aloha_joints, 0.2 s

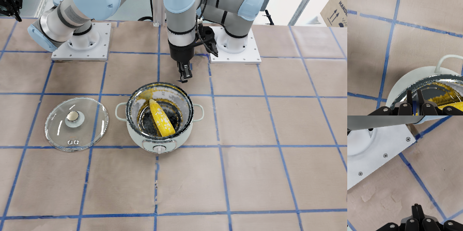R joints -26 -140 141 -91 -90 -174, 44 -581 165, 0 0 -100, 84 -54 0, 3. L joints -115 -89 -110 -71 98 -127, 378 85 197, 4 13 -99, 98 19 6, 10. Camera 867 0 804, -49 6 -87, 3 100 6
[-2.005, -1.561, -1.928, -1.236, 1.712, -2.213, 0.11, -0.458, -2.437, 2.457, -1.590, -1.567, -3.033, 0.04]

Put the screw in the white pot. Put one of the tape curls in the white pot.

[-1.942, -1.739, -1.833, -1.133, 1.588, -2.353, 0.00, 0.120, -2.309, 2.400, -1.664, -1.569, -2.646, 0.00]
